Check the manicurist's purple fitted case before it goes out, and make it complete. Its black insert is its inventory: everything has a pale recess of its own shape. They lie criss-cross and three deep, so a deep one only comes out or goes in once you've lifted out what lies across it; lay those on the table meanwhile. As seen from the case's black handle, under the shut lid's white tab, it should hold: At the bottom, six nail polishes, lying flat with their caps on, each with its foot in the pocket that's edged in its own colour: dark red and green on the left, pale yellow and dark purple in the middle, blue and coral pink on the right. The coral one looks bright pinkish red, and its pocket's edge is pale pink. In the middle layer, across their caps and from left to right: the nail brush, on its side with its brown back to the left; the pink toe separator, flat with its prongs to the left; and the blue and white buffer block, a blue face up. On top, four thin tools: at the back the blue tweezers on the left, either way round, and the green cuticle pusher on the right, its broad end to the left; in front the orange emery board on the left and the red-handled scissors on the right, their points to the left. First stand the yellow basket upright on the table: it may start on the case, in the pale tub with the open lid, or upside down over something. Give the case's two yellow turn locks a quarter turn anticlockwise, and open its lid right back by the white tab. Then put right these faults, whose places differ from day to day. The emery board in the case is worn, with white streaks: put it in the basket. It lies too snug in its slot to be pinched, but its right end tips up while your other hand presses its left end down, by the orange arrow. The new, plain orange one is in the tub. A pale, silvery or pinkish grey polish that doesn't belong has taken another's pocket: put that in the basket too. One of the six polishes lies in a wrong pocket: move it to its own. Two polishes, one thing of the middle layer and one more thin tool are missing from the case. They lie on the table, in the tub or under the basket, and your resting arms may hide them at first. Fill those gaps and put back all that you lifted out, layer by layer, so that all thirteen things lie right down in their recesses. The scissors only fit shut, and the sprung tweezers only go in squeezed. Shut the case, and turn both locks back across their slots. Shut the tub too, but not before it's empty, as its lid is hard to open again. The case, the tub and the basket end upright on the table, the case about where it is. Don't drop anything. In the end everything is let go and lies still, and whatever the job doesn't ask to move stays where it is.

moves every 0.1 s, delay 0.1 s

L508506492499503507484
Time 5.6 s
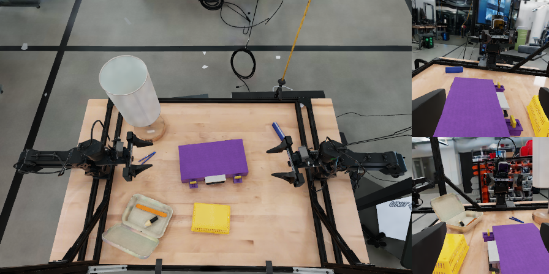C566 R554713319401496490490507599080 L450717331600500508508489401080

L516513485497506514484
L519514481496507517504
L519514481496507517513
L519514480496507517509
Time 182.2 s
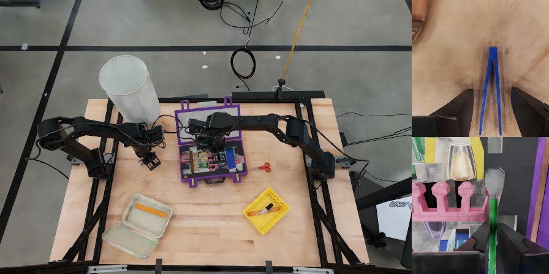C566 R509758350500600500489500599005 L432768345500600500565500424031

hold
hold
hold
R500500500500500500514 L500500500500500500470
R500499500500500500511 L500500500500500500470
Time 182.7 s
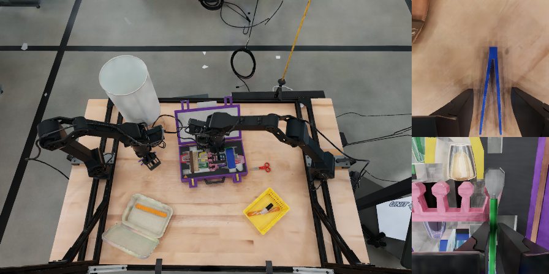C566 R509758350500600501489499599007 L432768345501600500565500424018

R500500500500500500508 L500500500500500500482
hold
hold
hold
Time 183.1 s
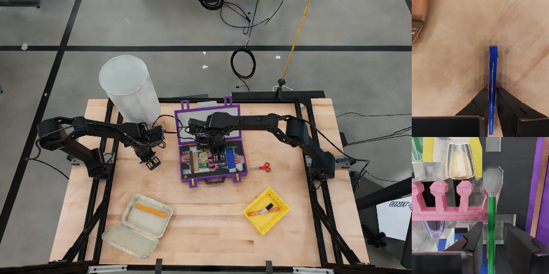C566 R510758350500600501489499599016 L432768345501600500565500424005

R500492499 L500493500
R500485499 L499486500
R514487493500500501512 L511479501500504499496
R527493489500500501512 L521477501501509500496
R533497487499500500508 L527476502501511499496
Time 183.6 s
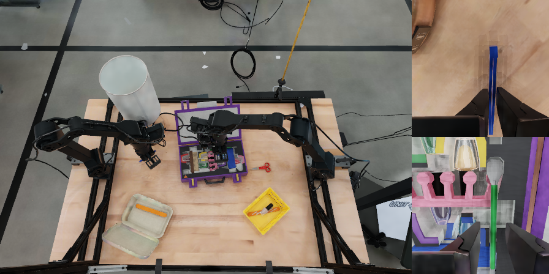C566 R515754348500600501489499599026 L437760345501600500560500420005

R532498487 L529484502500511500496
R534500487 L533492503500511500496
R534501487 L535495503501511500496
R533501486 L534496503501511500496
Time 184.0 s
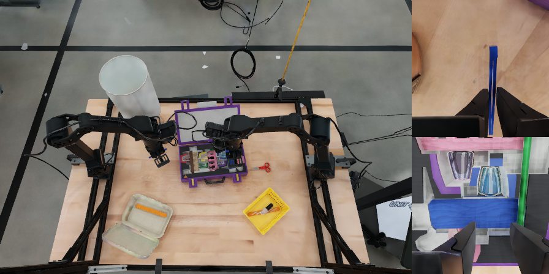C566 R528753343500600500489500599027 L449756346501600500548500412005

R533500486 L535497502500511501496
R534501487 L536498502500511500496
R534502487 L536497503500511500496
R533503487 L536497503501511500496
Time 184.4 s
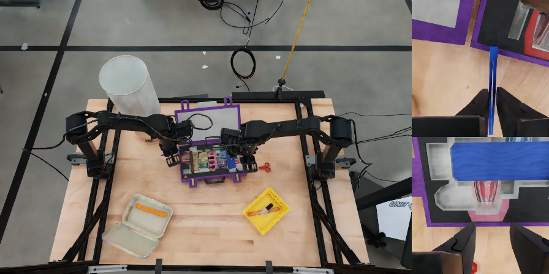C566 R542753337500600501489499599027 L464756347501600500534500406005

R530503488 L532497503501510500496
R519502492 L521498501500507500496
R513506494 L517499502500505500496
R511510495 L517499501500505500496
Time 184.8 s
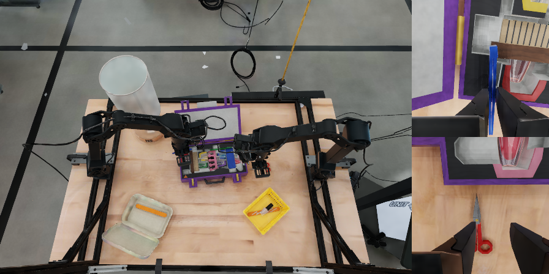C566 R551755334500600501489499599027 L474755348501600500523500403005

R511511495 L516499501501505500496
R508508496 L513499501501504500496
R507507497 L510499501500503500496
R506506498 L508499501500503500496
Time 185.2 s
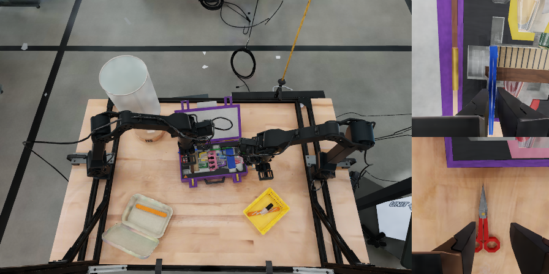C566 R555758332500600501489499599027 L480755348501600500518500402005

R505504498 L507500501
R503503498 L506500501500502500496
R504503498 L505500501
R503503499 L504499500500502501496
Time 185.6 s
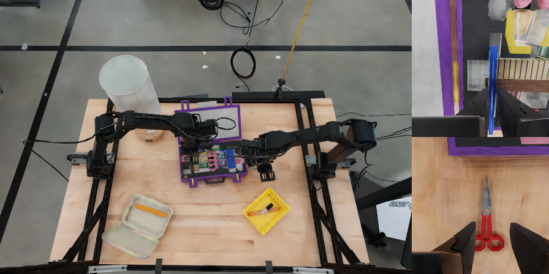C566 R556760332499600501489499599027 L482755349501600500515500401005

R503503499 L505499500
R503503498 L504500500500502500496
R502502499 L502500500
R500500499
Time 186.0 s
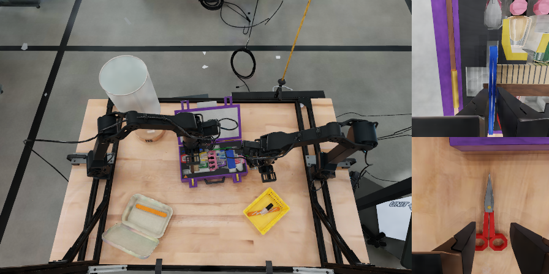C566 R557761331500600501489499599027 L484755348501600500513500401005

hold
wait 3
L502501500501500494496
L504502500501500489496
L503503501501499492496
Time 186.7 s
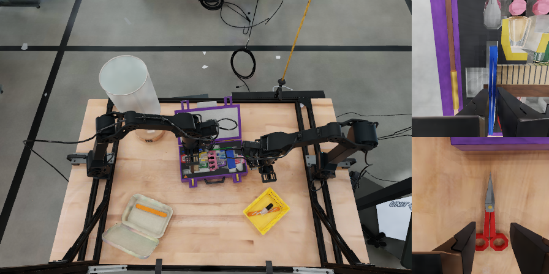C566 R557761331499600501489499599027 L484755348508600501513500401005

L501504501
L501504501
L500503500
L498502500
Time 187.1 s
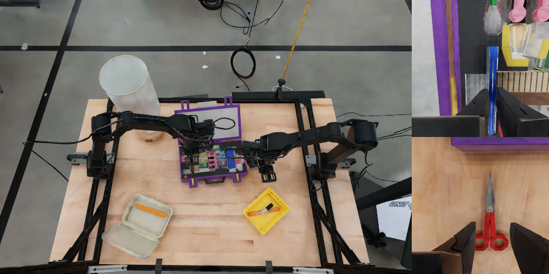C566 R557761331499600501489499599027 L485757349510599501513500401005

L495501499
L498502500499500503496
L500503500499500505496
L501505500499500507496
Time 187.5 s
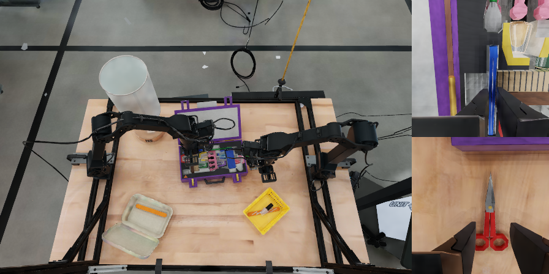C566 R557761331499600501489499599027 L484758348506600500513500401005

L500505501500500507496
L501502501500500504496
hold
hold
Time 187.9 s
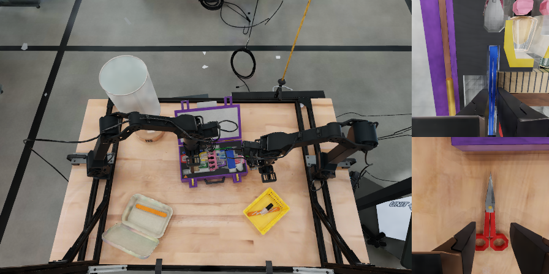C566 R557761331499600501489499599027 L484759348501600500513500401005

hold
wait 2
R500502500
R499504500
R500506500
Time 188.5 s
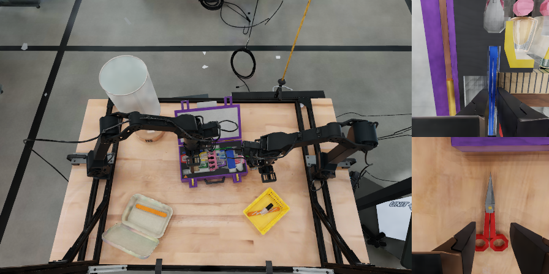C566 R557761331499600501489499599027 L484759348501600500513500401005

R501506500
R501506500
R501505499
R501505499
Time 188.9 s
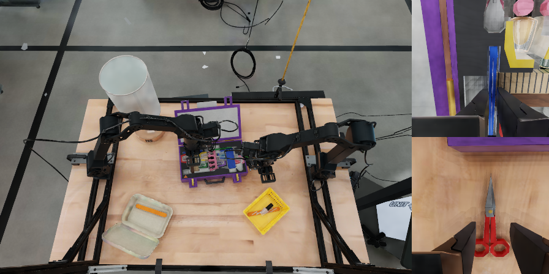C566 R557763331499600501489499599027 L484759348501600500513500401005

R501506500
R500506500
R500506500
R501506500
